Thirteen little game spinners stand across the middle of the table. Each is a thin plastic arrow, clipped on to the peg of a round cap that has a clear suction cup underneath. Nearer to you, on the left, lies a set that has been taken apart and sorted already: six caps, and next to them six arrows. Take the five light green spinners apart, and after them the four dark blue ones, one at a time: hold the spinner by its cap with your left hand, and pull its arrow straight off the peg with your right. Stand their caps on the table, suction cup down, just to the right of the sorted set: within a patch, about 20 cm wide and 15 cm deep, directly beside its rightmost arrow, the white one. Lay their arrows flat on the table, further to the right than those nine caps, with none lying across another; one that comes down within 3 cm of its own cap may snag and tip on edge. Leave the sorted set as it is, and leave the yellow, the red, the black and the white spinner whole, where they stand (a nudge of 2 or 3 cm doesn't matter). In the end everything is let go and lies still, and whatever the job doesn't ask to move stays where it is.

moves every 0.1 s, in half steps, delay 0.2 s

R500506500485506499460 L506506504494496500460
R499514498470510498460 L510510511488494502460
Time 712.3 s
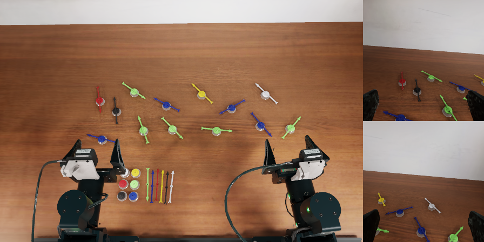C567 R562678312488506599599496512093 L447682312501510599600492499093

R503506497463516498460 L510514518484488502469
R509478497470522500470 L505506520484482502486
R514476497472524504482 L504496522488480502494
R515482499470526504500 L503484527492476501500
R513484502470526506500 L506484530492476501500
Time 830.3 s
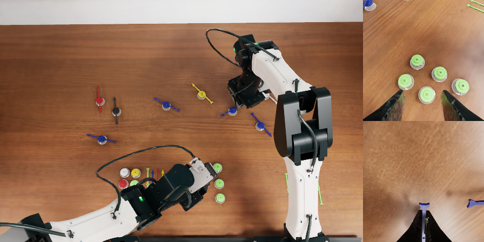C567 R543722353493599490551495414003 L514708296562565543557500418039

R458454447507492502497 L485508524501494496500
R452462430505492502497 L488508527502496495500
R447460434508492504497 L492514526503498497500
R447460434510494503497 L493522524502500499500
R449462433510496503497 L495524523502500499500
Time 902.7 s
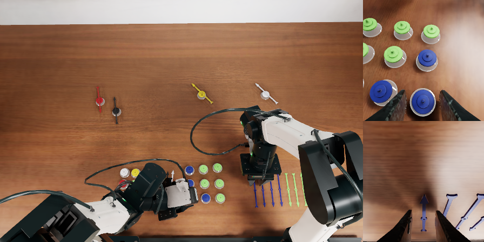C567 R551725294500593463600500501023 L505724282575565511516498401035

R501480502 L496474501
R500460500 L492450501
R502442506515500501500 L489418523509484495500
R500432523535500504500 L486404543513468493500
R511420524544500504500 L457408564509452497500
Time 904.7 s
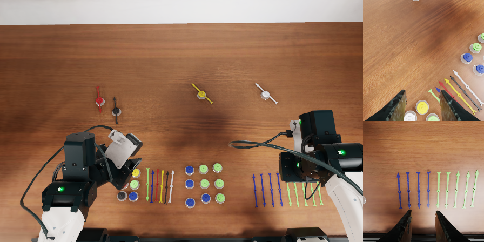C567 R567692296499598518600501500023 L468696306548571552575498434035

R511486494508498499500 L474484522501484502500
R509488495506498500500 L474484522501484502500
R508488493509498501500 L472484523501482502500
R509486495509498501500 L471486521501480502500
R506488494507498502500 L475486519501482502500
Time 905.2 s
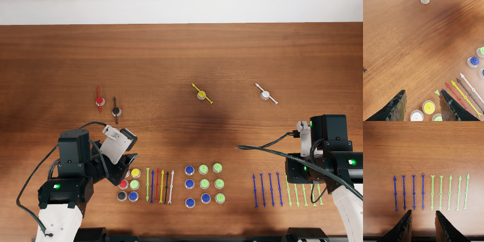C567 R569689296500597524600500501023 L465695309545571554578498438035

R502492495 L478486516501486502500
R499494496 L480486516501488504500
R498496494 L484488514501490504500
R496496495 L485490512501490502500
R496496495 L487490511501490502500
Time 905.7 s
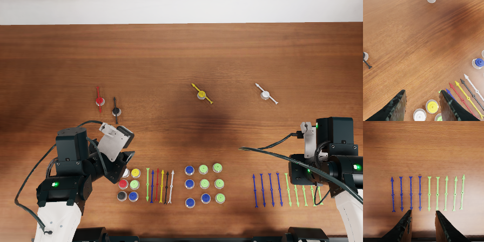C567 R571688296500597526600500501023 L463695310543572555580498440035

R497498497 L487490511501490502500
R499500496 L488492508501492502500
L491496505
L494498502
hold
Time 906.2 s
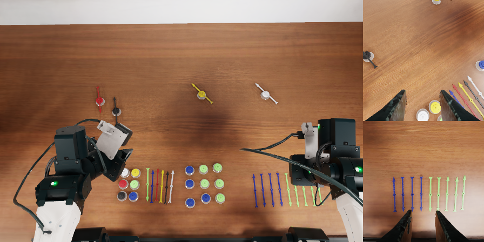C567 R570688296499596527600501502023 L462693311540572557582499443035

hold
hold
hold
hold
hold
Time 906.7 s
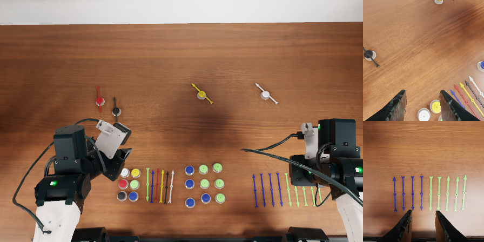C567 R570688296498596527600501502023 L462693311540572557583499444035

hold
hold
hold
hold
hold
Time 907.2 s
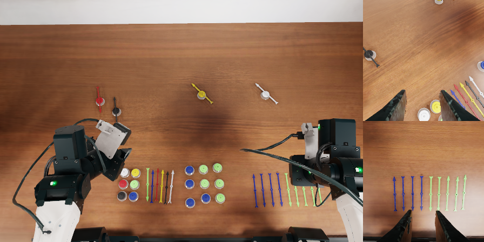C567 R570688296498596527600501502023 L461693311540572557583499444035

hold
hold
hold
hold
hold
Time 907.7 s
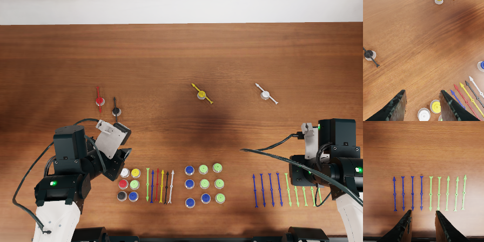C567 R570688296498596527600501502023 L461693311540572557583499444035

done
